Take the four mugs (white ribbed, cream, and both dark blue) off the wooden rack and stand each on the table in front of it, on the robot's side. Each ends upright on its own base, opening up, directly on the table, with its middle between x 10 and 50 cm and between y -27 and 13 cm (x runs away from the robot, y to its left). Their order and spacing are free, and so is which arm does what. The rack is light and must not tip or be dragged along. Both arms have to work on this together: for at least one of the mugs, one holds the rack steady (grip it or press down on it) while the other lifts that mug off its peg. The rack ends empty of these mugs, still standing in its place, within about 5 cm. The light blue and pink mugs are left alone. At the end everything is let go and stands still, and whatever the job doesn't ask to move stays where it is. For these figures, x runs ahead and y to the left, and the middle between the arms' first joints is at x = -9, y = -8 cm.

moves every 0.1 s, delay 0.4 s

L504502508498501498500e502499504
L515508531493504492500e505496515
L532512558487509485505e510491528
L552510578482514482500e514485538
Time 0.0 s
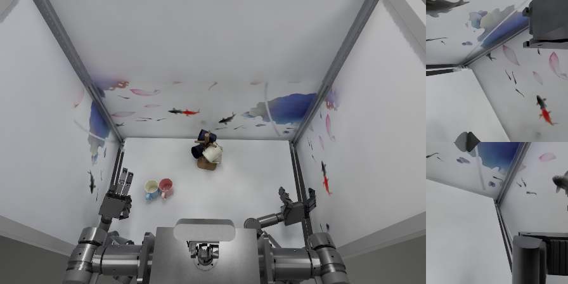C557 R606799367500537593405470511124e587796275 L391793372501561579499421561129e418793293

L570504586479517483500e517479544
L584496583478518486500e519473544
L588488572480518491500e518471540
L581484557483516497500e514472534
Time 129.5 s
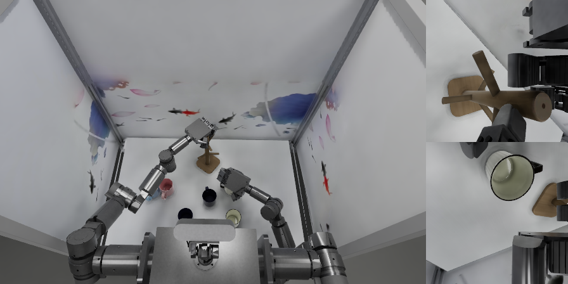C557 R532810387522591534551519416102e588796285 L495782441512599500531496595000e416757341

L499500502500492501500
L500501502500492500500
L498500503501492501500e511503494
L500501501499492499500e512502494
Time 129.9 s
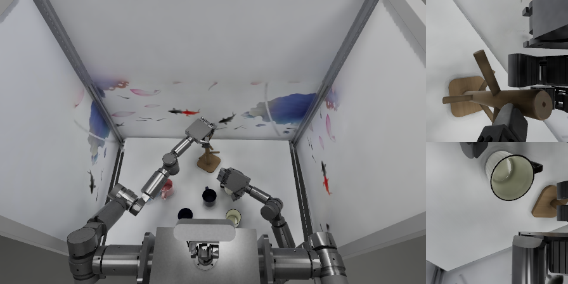C557 R532810387522591534551519416102e588796285 L495782442512599502521496598000e418759339

L499500502500491500500
L499501502500489500500
L500501502500488500500
L499500502500490501500
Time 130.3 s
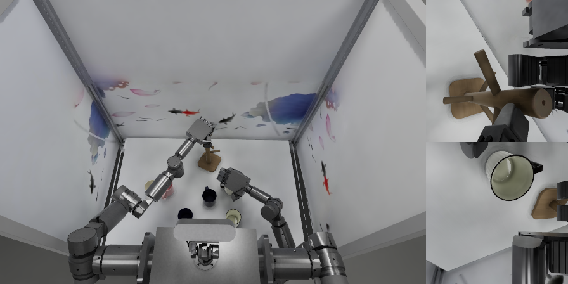C557 R532810387522591534551519416102e588796285 L495782443512599503509496600000e423760336

L498500501500495502500
hold
hold
hold
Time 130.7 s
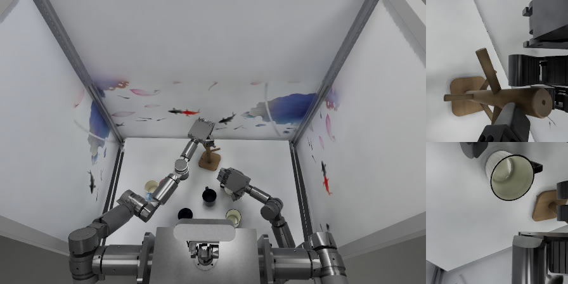C557 R532810387522591534551519416102e588796285 L495782443512599504494496600000e429761333

hold
L500500500500500500540
L500500500500500500540
L500500500500500500533
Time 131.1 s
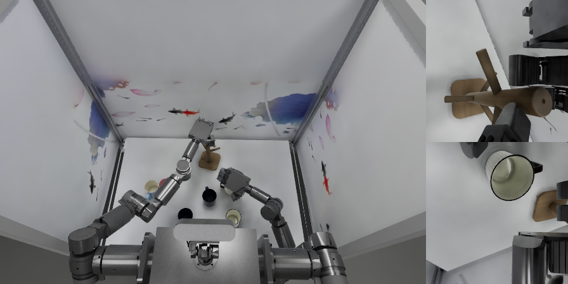C557 R532810387522591534551519416102e588796285 L495782443510599505492496600000e430760333

L500499500500500500515
L500500500500500500507
hold
hold
hold
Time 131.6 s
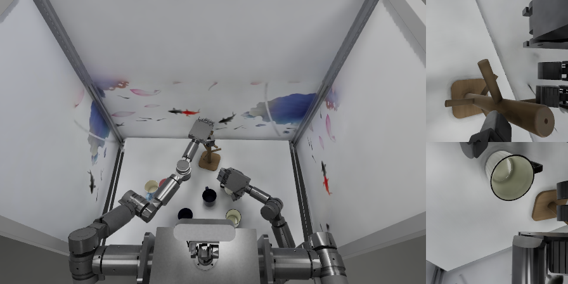C557 R532810387522591534551519416102e588796285 L494782444510599504491496600051e430760333

L500493500500500500526
L500486499500500500526
L502479498500500498539
L502475497500500498529
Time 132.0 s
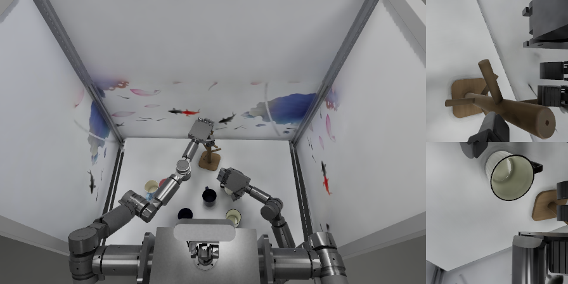C557 R532810387522591534551519416102e588796285 L495782443511599504491497600051e431760332

L499476493499500498513
L497478490
L493479484
L489481479
